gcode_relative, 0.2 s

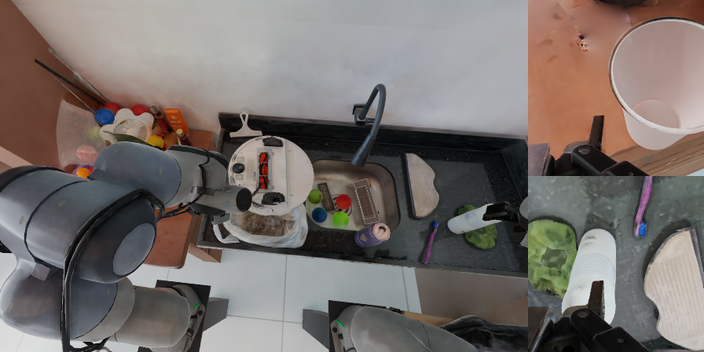R 311 -612 287, 16 -6 -98, 33 94 0, 75. L 389 331 42, 24 68 -70, 94 -33 0, 87. Camera 66 18 949, 44 5 -90, 10 -99 0

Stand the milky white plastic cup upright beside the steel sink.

T1 G91 G1 X0.0 Y0.0 Z0.0 A0.0 B0.0 C0.0 S75.3
T2 G91 G1 X3.0 Y8.8 Z-8.5 A0.0 B0.0 C0.0 S88.0
